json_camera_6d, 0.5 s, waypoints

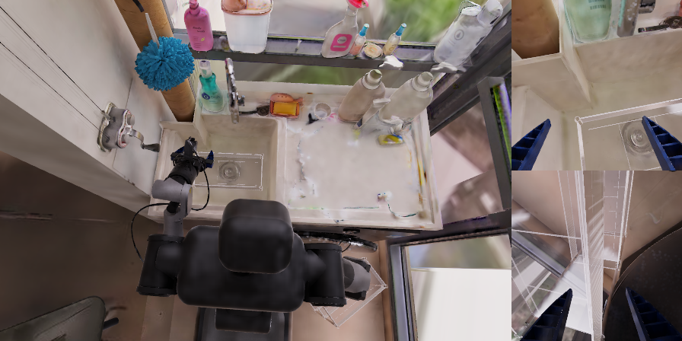R 432 537 1488, 33 39 86, -57 -65 51, 60. L -237 -80 1207, 14 -55 82, 98 19 -4, 102. Camera 1209, 2 -31 -95
{"right": {"position": [0.432, 0.537, 1.488], "rotation": [-0.755, 0.655, -0.008, -0.567, -0.648, 0.508], "gripper": 0.060}, "left": {"position": [-0.237, -0.080, 1.207], "rotation": [0.137, -0.810, -0.571, 0.980, 0.193, -0.039], "gripper": 0.102}}

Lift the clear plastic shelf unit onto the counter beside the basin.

{"right": {"position": [0.434, 0.541, 1.502], "rotation": [-0.755, 0.656, -0.002, -0.564, -0.647, 0.514], "gripper": 0.054}, "left": {"position": [-0.237, -0.080, 1.207], "rotation": [0.137, -0.810, -0.571, 0.980, 0.193, -0.039], "gripper": 0.102}}
